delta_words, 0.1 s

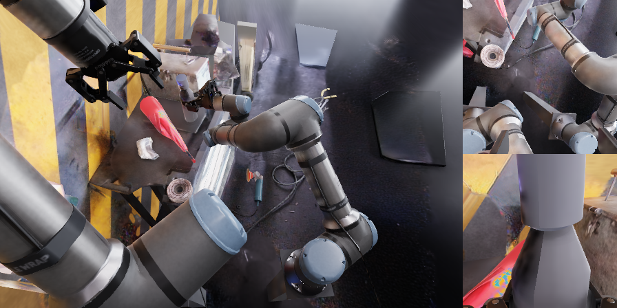R -227 799 871, -88 25 41, 43 3 90, 66. L -179 320 358, 32 94 13, 91 -34 25, 87. Camera 1850, -2 82 57, 100 2 0

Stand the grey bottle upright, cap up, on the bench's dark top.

R left 1 down 5 tipaway 0 close 39 L right 0
